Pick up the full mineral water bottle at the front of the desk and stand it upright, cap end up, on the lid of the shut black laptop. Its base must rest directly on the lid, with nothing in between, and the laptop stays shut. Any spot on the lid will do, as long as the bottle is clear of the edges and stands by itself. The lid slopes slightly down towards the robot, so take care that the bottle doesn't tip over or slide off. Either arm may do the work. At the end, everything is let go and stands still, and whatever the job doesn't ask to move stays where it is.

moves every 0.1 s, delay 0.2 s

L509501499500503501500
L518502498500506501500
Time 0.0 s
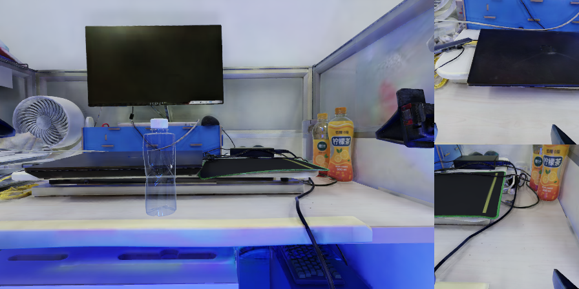C502 R565498322492523597600504507088 L418496321502522598600492500088

L539504497499513502500
L553506497498518503500
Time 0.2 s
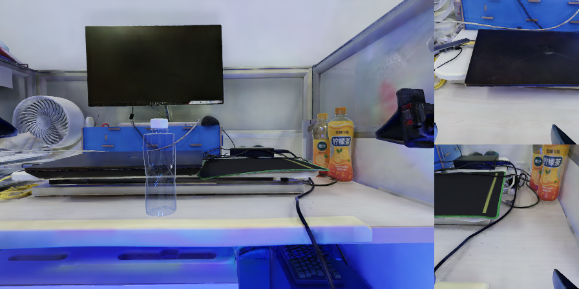C502 R565498322492523597600504507088 L420496321504521598600493497088

L563505501498521504500
L564501506500522504500
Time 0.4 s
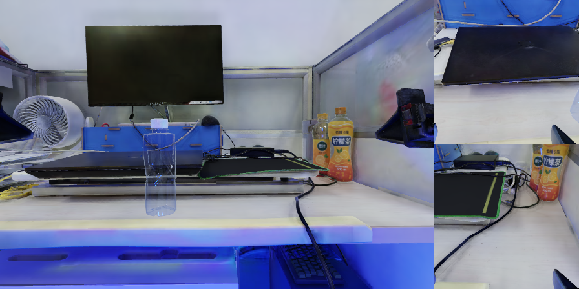C502 R565498322492523597600504507088 L429498320515524596599494486088

L556495514502519502500
L547488519504517500500
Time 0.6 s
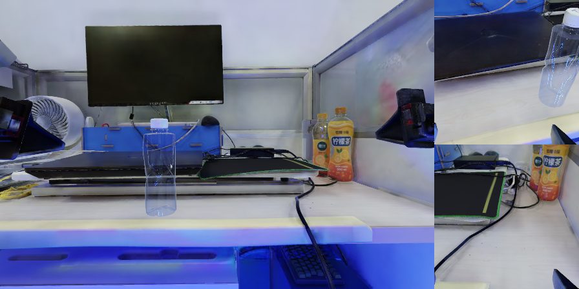C502 R565498322492523597600504507088 L442502320528530591596497471088

L533485519505513498500
L521488515505510498500
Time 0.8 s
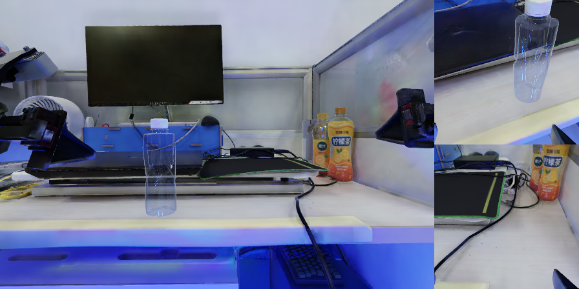C502 R565498322492523597600504507088 L451503323538533587592499460088

L510491509504505499500
L505492504503503499500
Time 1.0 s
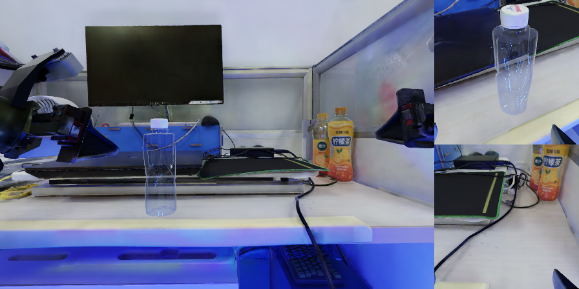C502 R565498322492523597600504507088 L456502326544532584588499453088

L502494501
L502495501
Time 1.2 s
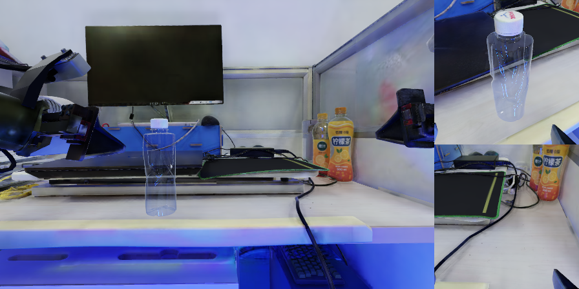C502 R565498322492523597600504507088 L458501327547530583587499451088

L502495501
L502495501
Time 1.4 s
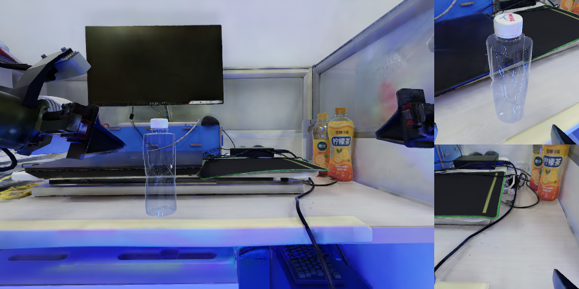C502 R565498322492523597600504507088 L458501327547530583587499451088

L502495501
L502496501
L502496501
L501497500
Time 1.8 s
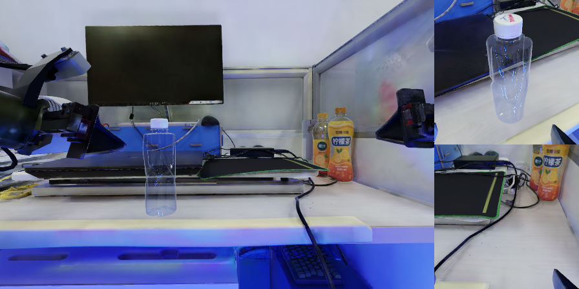C502 R565498322492523597600504507088 L458501327547530583587499451088

L501497500
L501497500
